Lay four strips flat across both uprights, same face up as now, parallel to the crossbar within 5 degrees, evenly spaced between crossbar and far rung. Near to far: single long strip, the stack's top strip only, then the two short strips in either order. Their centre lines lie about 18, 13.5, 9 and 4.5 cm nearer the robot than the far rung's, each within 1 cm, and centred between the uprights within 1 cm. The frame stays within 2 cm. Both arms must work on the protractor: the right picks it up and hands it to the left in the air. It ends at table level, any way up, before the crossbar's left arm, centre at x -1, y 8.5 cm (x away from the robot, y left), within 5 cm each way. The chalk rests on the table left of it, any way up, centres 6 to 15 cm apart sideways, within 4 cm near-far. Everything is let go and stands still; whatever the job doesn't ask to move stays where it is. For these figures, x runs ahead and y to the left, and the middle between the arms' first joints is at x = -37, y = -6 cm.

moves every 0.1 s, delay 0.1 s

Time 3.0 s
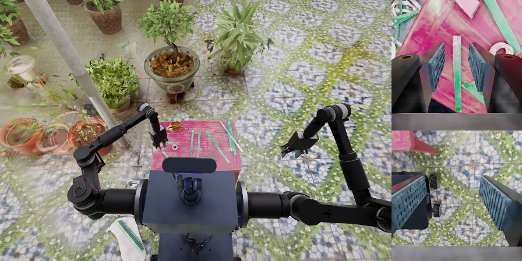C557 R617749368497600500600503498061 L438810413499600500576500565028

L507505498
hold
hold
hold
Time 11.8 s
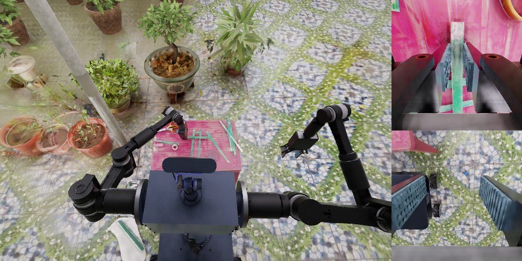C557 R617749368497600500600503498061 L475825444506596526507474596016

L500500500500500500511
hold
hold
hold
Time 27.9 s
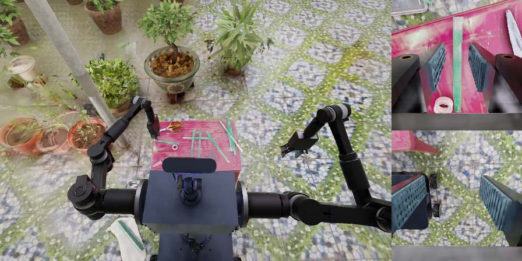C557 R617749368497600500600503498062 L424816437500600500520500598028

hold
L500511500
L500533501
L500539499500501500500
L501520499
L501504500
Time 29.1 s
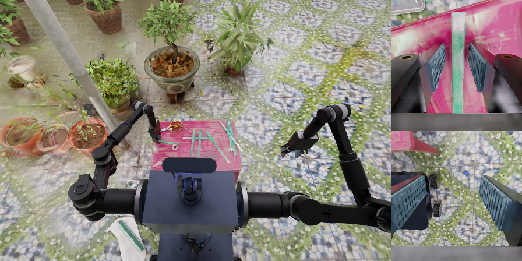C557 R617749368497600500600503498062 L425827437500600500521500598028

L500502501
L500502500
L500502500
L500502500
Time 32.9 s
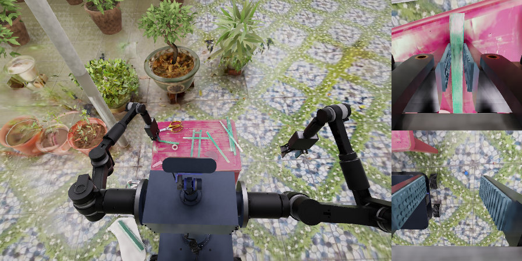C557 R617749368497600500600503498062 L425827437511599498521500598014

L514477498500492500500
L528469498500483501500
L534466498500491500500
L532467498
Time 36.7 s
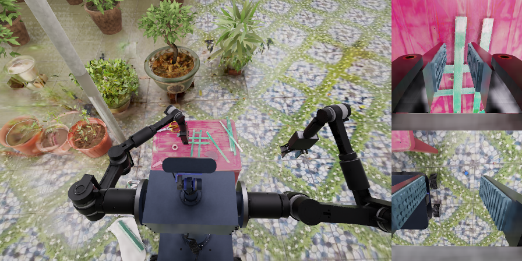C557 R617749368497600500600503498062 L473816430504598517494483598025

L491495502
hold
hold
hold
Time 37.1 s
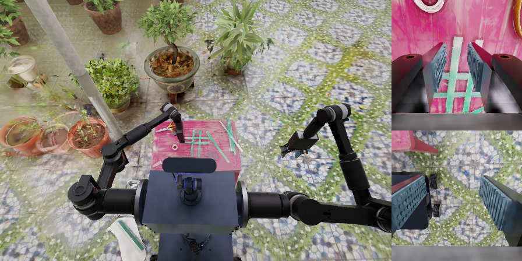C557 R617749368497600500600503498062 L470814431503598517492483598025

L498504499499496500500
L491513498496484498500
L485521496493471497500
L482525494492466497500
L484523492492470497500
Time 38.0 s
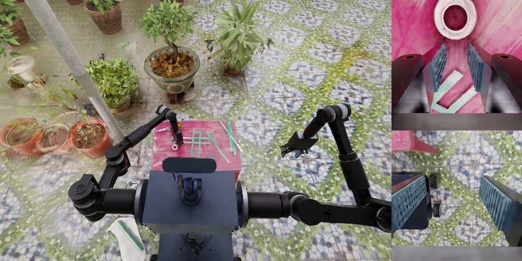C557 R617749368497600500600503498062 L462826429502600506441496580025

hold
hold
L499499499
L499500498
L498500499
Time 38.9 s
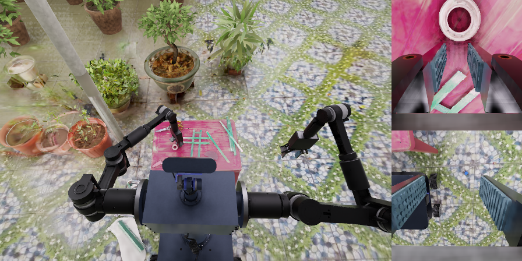C557 R617749368497600500600503498062 L462826428502600506441497581025

L498500499
L498500499
L498500498
L498500498
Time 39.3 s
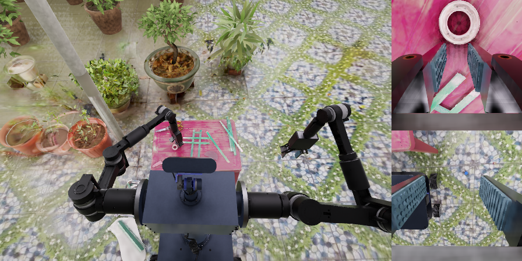C557 R617749368497600500600503498062 L462825427502600506441497581025

L498500499
L497500499
L498500499
L498500499
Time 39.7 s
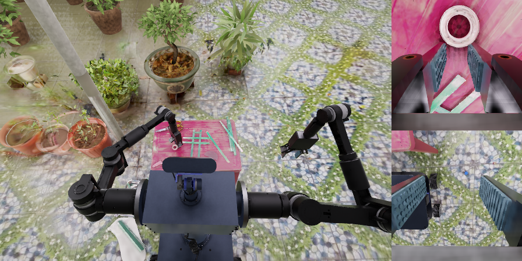C557 R617749368497600500600503498062 L461825427502600506441497581025

L498500499
L498500499
L498500499
L498500499
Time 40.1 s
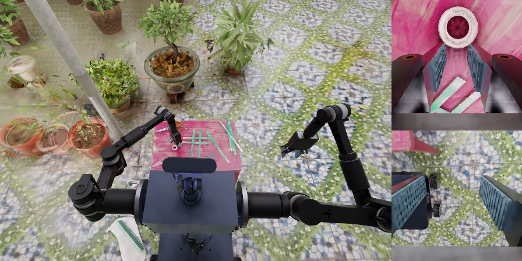C557 R617749368497600500600503498062 L460825426502600506441497581025

L498500499
L498500499
L498501499
L498501499
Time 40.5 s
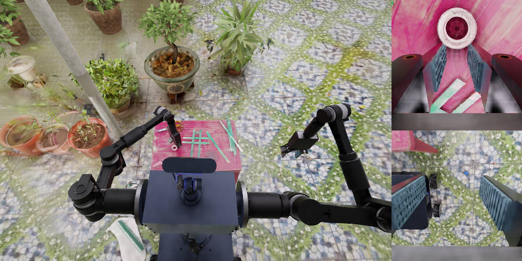C557 R617749368497600500600503498062 L459825426502600506441497581025

L498500498
L498500498
L498500499
L498500499
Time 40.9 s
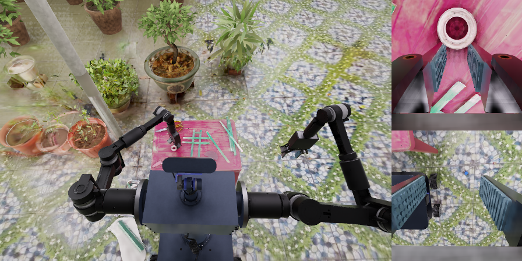C557 R617749368497600500600503498062 L459825425502600506441497581025

hold
hold
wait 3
L498500499
L497500498
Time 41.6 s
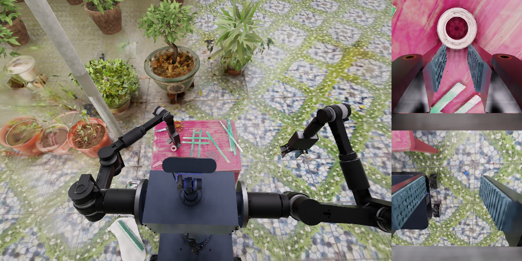C557 R617749368497600500600503498062 L458825425502600506441497581025

L498500499
hold
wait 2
L503498502
L506495504
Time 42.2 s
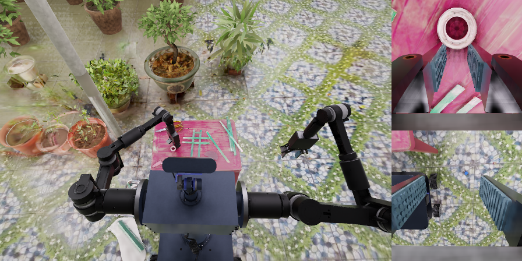C557 R617749368497600500600503498062 L457826425502600506440497580025

L505486503
L503478501
L498476492500500500540
L494476482500500500540
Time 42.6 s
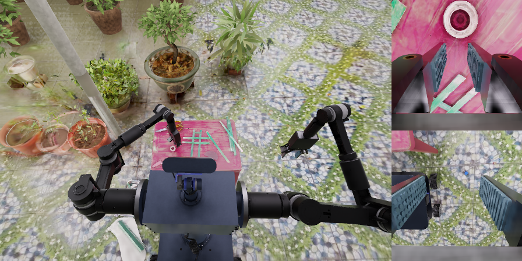C557 R617749368497600500600503498062 L459818423502600505441497580035

L492477479500501500534
L491477480500500500515
L494487489500500500505
L497497498
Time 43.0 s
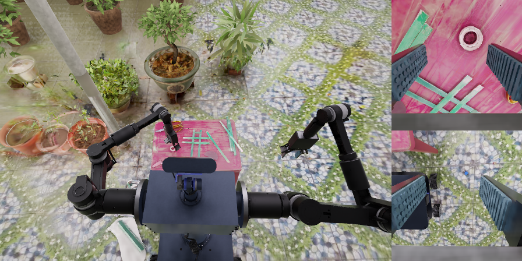C557 R617749368497600500600503498062 L456809416502600505441497581068

hold
hold
hold
L499500499500501499500
L497500495500506497500
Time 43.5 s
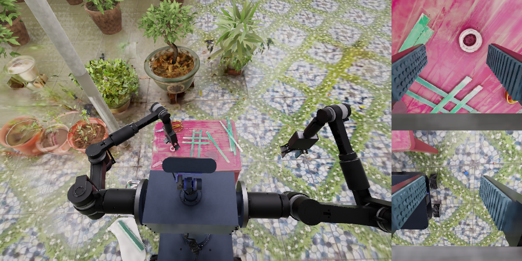C557 R617749368497600500600503498062 L455809416502600505441497581068

L494500490499511495500
L492498486499515493500
L490497482500518491500
L490495478501519490500
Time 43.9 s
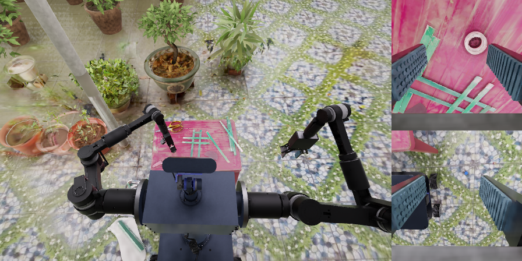C557 R617749368497600500600503498062 L453809411511599503458502591068

L490493475502519490500
L492491474503519490500
L494490474504517490500
L495490477504514492500
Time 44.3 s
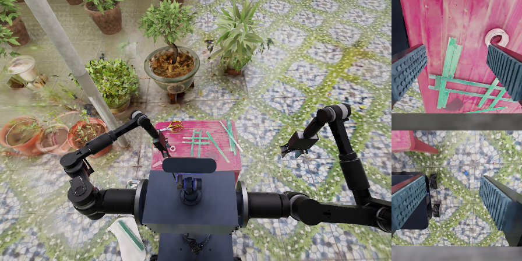C557 R617749368497600500600503498062 L450805399528596501491502600068

L497492482503510494500
L498495489501505496500
L499498496
hold
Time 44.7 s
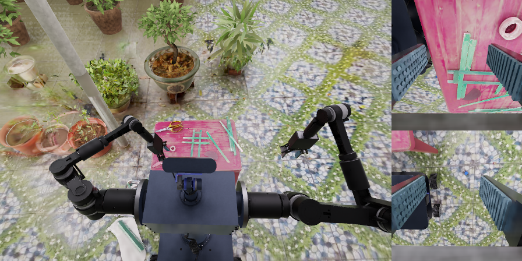C557 R617749368497600500600503498062 L449803394534594500501500600068

hold
hold
hold
R500500500500500500460
R500500500500500500460
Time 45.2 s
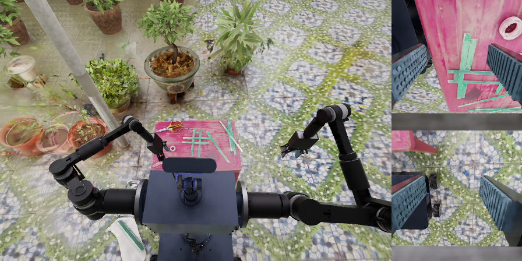C557 R617749368497600500600503498057 L449803394534594500501500600068

R500500500500500500460
R500500500500500500476
hold
hold
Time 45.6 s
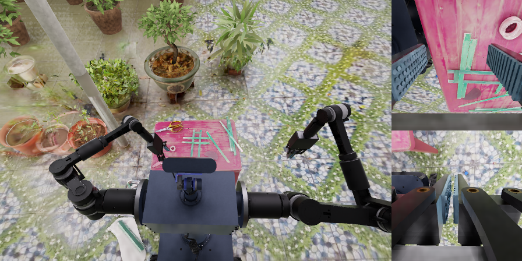C557 R617749368497600500600503498004 L449803394534594500501500600068

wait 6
R499500502
R499502507500498499500
R498505515500495498500
R496508522499493498500
R493511528499491497500
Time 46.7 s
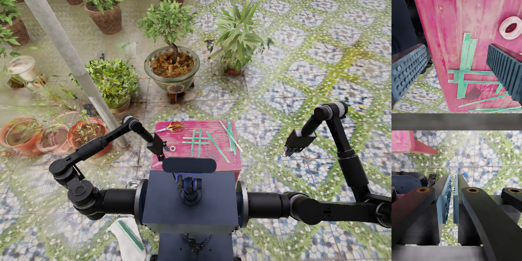C557 R616750372499600500600501502004 L449803394534594500501500600068

R488515534500490496500
R483519539500488496500
R478525541499486497500
R470531542498484497500
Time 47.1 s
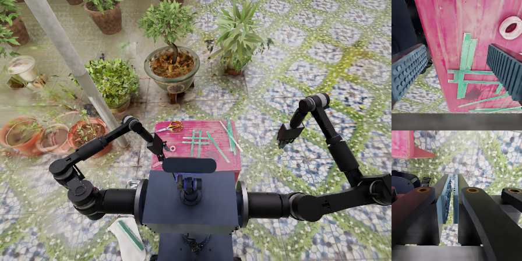C557 R610759390504600500598496521004 L449803394534594500501500600068

R463536541498483497500
R455541539499482497500
R449545535499482498500
R442549530499481499500
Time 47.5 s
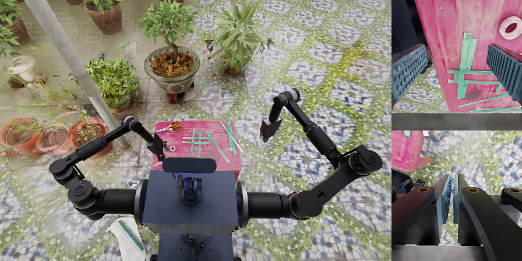C557 R592776408508600500588493546004 L449803394534594500501500600068

R435553522498480500500
R432553514498481501500
R430552507499482501500
R428550500499482502500
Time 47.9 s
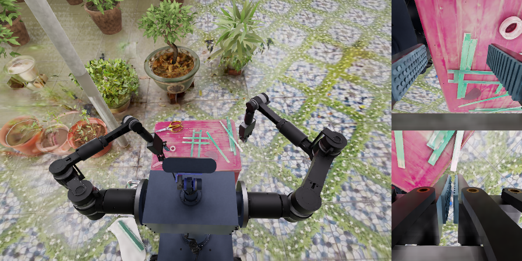C557 R565798417508600500572494570004 L449803394534594500501500600068

R430546493499483503500
R434541488499485503500
R439536485499486503500
R446530484499488503500
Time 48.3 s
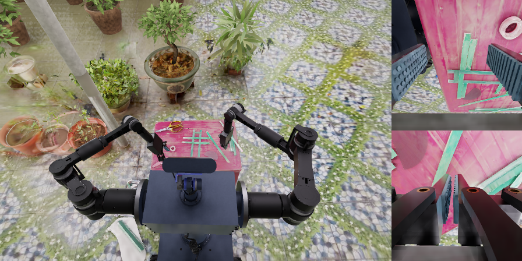C557 R537816414503600500553498585004 L449803394534594500501500600068

R457522485499491502500
R469515488499494502500
R482509493500496501500
R494503497
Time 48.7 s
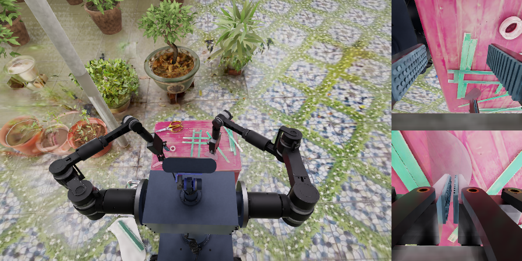C557 R523822409501600500545500589004 L449803394534594500501500600068

R498501499
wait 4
R500501500
R501501500500501501500
R501501500
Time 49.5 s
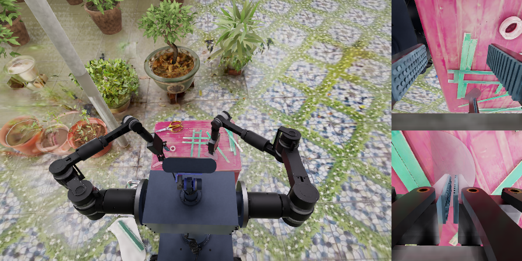C557 R522823409500600500544500590004 L449803394534594500501500600068

R500502500
R500503500
R500502500
R500502499
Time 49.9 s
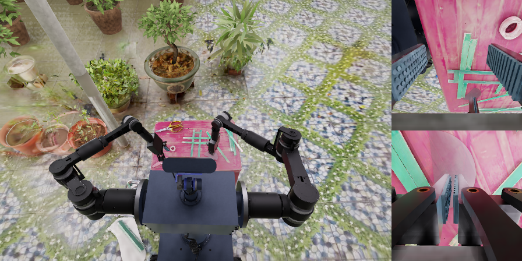C557 R523824409500600500545500590004 L449803394534594500501500600068

R500502500
R500502500
R500502500
R500502500
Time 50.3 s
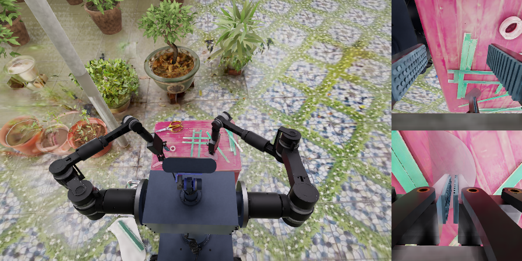C557 R523825409500600500545500589004 L449803394534594500501500600068

R500502500
R500502500
R500502500
R500502500
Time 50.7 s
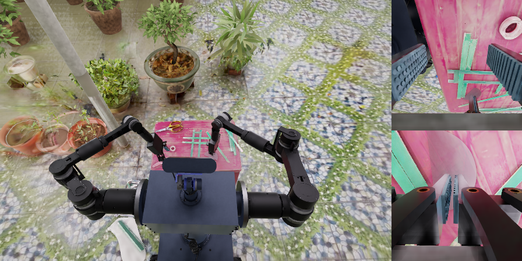C557 R523825409500600500545500589004 L449803394534594500501500600068

R500502500
R500502499
R500502499
R500500500
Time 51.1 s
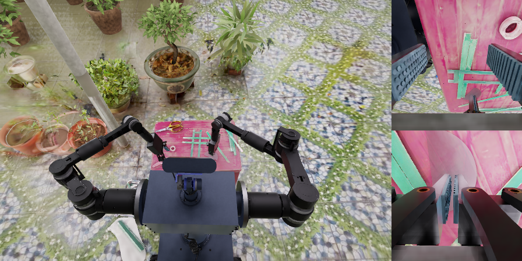C557 R523826409500600500545500589004 L449803394534594500501500600068

R500500500
R500500499
R500498500
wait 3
R500501500
R498501503500497500500
R497500506500494500500
R496500507500493500500
R496500507500493500500
R496500507500494500500
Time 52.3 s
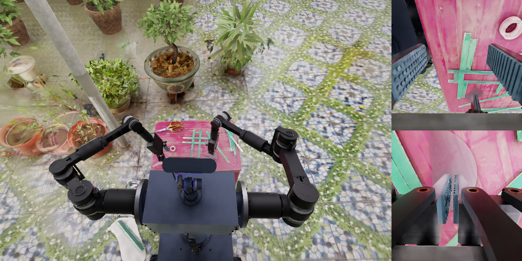C557 R521826411500600499537501593004 L449803394534594500501500600068

R496500507500494500500
R496500506500493500500
R495500507500493500500
R497492504500497500500
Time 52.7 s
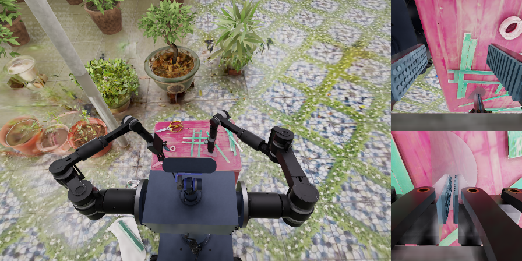C557 R520826414500600499527501596004 L449803394534594500501500600068

R499484501
R501474501500500500540
R500467501500500500540
R500480501501500500540
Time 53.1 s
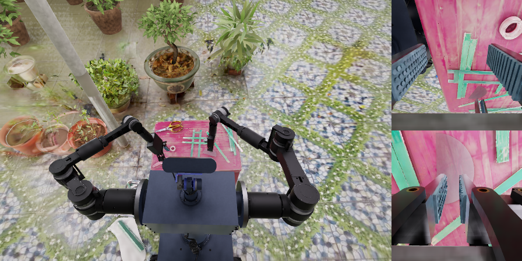C557 R519818415501600499525501597024 L449803394534594500501500600068

R500495501501500500530
R501500500500500500518
R501500500500500500509
hold
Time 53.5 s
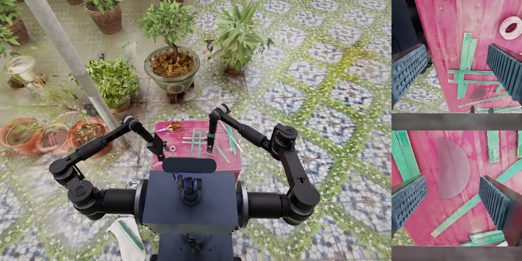C557 R519814415500600500525500597061 L449803394534594500501500600068

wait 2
R501513500500502500500
R503536500500506500500
R504541498499506500500
R502521498
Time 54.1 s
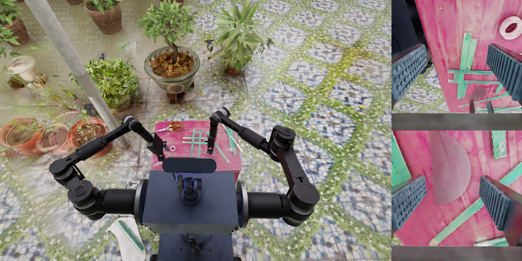C557 R521826414500600499531501595061 L449803394534594500501500600068

R500505498
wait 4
R501501501
R501502502501500500505
R500502501501500500505
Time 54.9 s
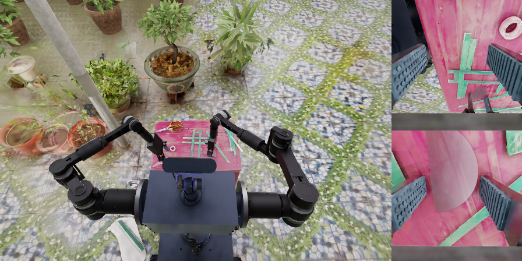C557 R521827415500600499531501595062 L449803394534594500501500600068

R501502501
R500502500
R500502500
R500502500
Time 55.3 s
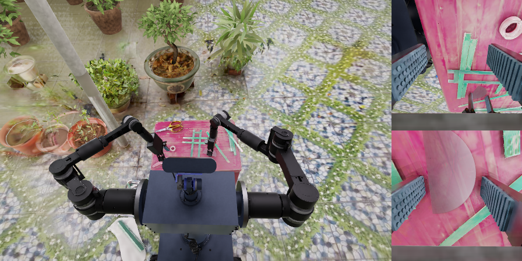C557 R521827415500600500531500595064 L449803394534594500501500600068

hold
R500502500
R500502500
R500502500
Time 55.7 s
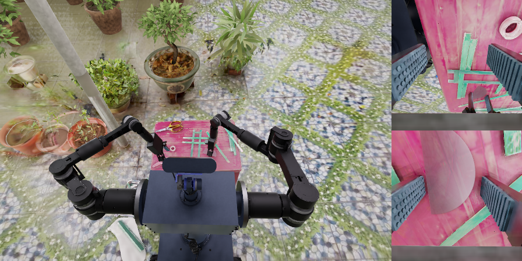C557 R521828415500600500531500595064 L449803394534594500501500600068

R500500500
R500500500
R500500500
R500498500
R500498500
hold
R500500500500500500490
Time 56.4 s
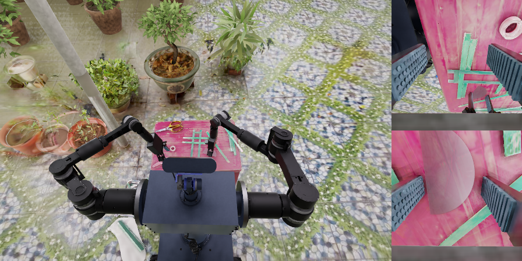C557 R521828415500600500531500595066 L449803394534594500501500600068

R500500500500500500490
R500500500500500500492
hold
hold
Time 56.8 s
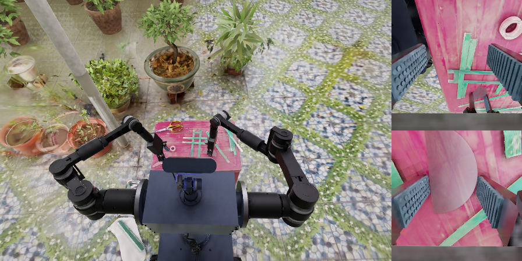C557 R520828415500600500531500595055 L449803394534594500501500600068

hold
R500500500500500500495
R500500500500500500495
hold
hold
